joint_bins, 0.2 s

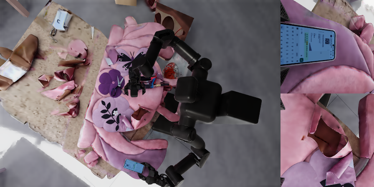R joints 80 -155 -101 -109 -40 62 67, 377 67 313, -15 36 -92, 94 35 -1, 103. L joints 39 9 70 -118 10 35 -65, 170 600 118, 76 -1 -64, 1 -100 2, 77. Camera 275 256 1536, 6 -17 -98, -95 -31 0

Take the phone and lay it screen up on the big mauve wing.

128 128 128 128 128 128 128 255 127 128 125 134 127 122 130 89
